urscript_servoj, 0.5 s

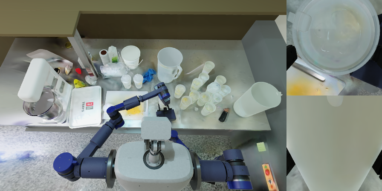R joints -74 82 47 -101 -79 34 81, 505 -112 45, 98 17 -9, 17 -99 0, 67. L joints -6 118 -22 -47 -57 91 -12, 504 -97 153, 9 -15 -99, -84 -55 0, 80. Camera -3 37 1286, 43 2 -90, 2 -100 -1
servoj([-1.2947, 1.4348, 0.8228, -1.7662, -1.3783, 0.5959, 1.4145]) # right
rq_move(48) # right
servoj([-0.1126, 2.0521, -0.3820, -0.8238, -0.9929, 1.5800, -0.2050]) # left
rq_move(7) # left

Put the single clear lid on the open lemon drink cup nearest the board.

servoj([-1.2947, 1.4348, 0.8229, -1.7662, -1.3781, 0.5957, 1.4110]) # right
rq_move(1) # right
servoj([-0.1155, 2.0521, -0.3839, -0.8251, -0.9944, 1.5823, -0.2064]) # left
rq_move(0) # left
